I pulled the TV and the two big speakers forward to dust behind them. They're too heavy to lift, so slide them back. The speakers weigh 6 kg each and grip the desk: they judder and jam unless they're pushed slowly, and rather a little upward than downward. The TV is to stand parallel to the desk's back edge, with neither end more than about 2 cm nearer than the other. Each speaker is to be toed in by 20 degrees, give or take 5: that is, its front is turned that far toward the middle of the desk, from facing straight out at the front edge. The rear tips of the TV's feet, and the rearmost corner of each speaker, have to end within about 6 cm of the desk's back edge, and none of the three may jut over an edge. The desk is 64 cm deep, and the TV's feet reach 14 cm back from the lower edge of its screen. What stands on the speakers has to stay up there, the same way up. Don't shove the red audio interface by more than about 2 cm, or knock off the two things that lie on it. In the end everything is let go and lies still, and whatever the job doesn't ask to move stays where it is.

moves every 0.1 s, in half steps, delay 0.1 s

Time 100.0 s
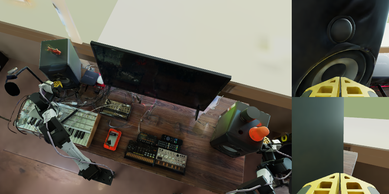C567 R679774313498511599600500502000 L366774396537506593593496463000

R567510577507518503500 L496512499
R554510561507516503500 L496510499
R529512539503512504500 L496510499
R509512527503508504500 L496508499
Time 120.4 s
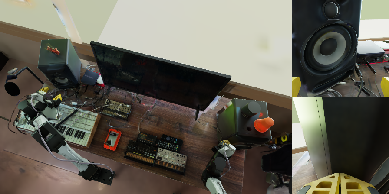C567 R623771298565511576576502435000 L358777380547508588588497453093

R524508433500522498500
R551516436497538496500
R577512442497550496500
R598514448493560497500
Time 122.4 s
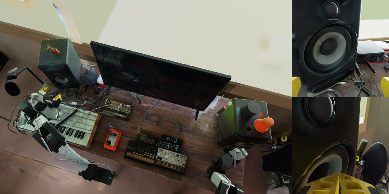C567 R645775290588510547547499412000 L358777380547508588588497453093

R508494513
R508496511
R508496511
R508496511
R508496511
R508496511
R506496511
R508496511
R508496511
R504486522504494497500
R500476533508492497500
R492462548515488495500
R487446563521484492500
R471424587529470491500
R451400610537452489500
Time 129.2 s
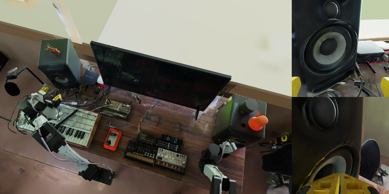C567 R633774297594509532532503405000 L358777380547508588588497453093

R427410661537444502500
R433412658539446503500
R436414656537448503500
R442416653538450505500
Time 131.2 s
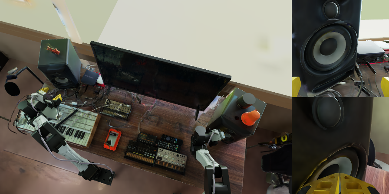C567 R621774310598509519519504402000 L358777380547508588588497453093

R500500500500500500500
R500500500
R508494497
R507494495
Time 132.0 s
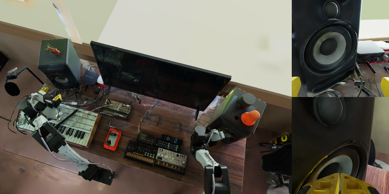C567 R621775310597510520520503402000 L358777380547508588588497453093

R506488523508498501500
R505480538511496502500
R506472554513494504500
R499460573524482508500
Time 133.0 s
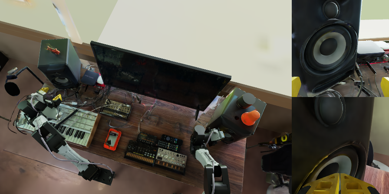C567 R621775310598509517517502402000 L358777380547508588588497453093

R486440635535458516500
R486440635535456516500
R489440634535456516500
R490440636535454516500
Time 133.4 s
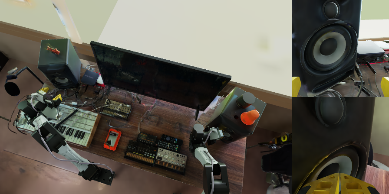C567 R620775312598508517517502401000 L358777380547508588588497453093

R488440638535454516500
R492452615527462513500
R497462594520470511500
R497462594521468513500
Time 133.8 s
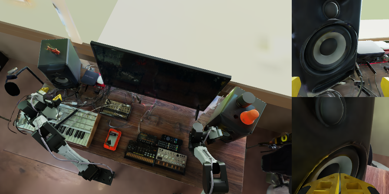C567 R619775312599507515515502401000 L358777380547508588588497453093

R497462596523466512500
R497462596523466512500
R497462596523466512500
R497462596523466512500
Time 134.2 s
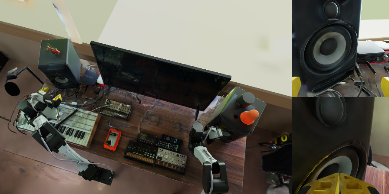C567 R619775312599507515515502401000 L358777380547508588588497453093

R497462596523466512500
R497462596523466512500
R497462596523466512500
R497462596523466512500
R497462596523466512500
R497462596523466512500
R497462596523466512500
R497462596521466513500
R500500500500500500500
hold
R500494512
R500494512
R500492522505494503500
R499492531507490505500
R500484547509484506500
R501476563514480510500
R497464584521468513500
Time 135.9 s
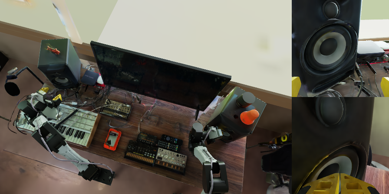C567 R619775312599507515515502401000 L358777380547508588588497453093

R490450603529456517500
R489450610531454517500
R490448614531452517500
R489448618532452519500
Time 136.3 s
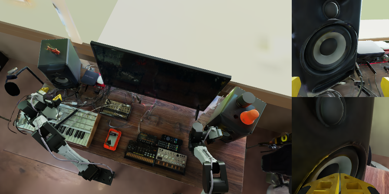C567 R619775313599507515515501401000 L358777380547508588588497453093

R487446622532452519500
R486444628532450519500
R485444633532448519500
R484444637532448519500
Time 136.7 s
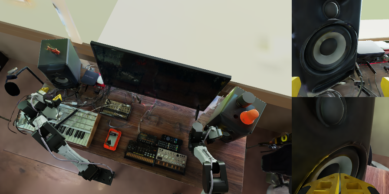C567 R619775313599507515515501401000 L358777380547508588588497453093

R483442641532448519500
R483442643532448519500
R483444643532448519500
R489454620527456515500
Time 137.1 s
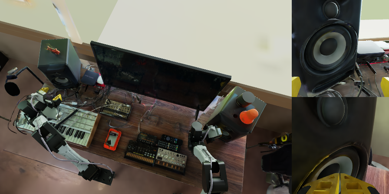C567 R618774314599507515515501401000 L358777380547508588588497453093

R491466597521466515500
R491478565514474510500
R493488530507484507500
R482496501503486504500
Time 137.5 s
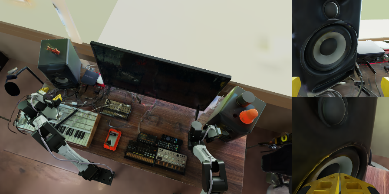C567 R618774314599507515515500401000 L358777380547508588588497453093

R471504473496490501500
R464498458494486499500
R458492449495484497500
R453482439495478497540
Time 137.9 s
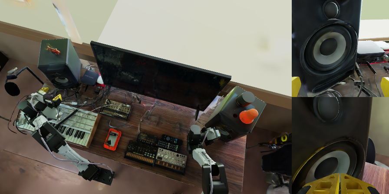C567 R614774310597508524523503403000 L358777380547508588588497453093

R447478430491472496540
R448480434491472496540
R453484443491474496540
R469494463489484496540
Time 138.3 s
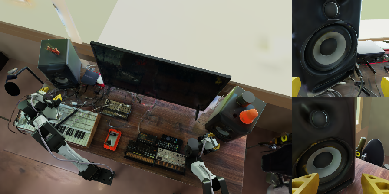C567 R605769299591507540540502408075 L358777380547508588588497453093

R481498475491490497526
R491504485493496497511
R496508489493498497500
R496508491
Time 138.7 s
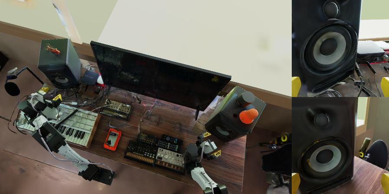C567 R604769298590507543543501410093 L358777380547508588588497453093

R496508491
R496508491
R498506490
R499504492
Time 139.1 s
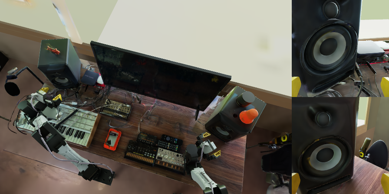C567 R603769297590507544544499410093 L358777380547508588588497453093

R501502494
R501500494
R501500494
R501498496
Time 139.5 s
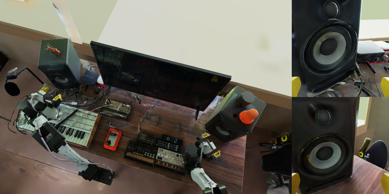C567 R603770297590507544544498410093 L358777380547508588588497453093

R501498496
hold
hold
hold
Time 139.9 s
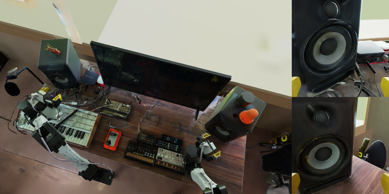C567 R603769297590507543543498410093 L358777380547508588588497453093

hold
hold
hold
hold
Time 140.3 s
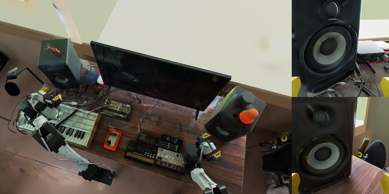C567 R603769297590507543543498410093 L358777380547508588588497453093

hold
hold
hold
hold
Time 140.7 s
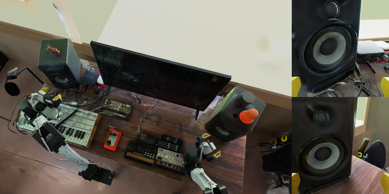C567 R603769297590507543543498410093 L358777380547508588588497453093

hold
hold
hold
hold
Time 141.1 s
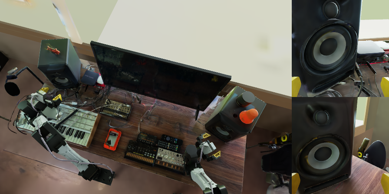C567 R603769297590507543543498410093 L358777380547508588588497453093

done
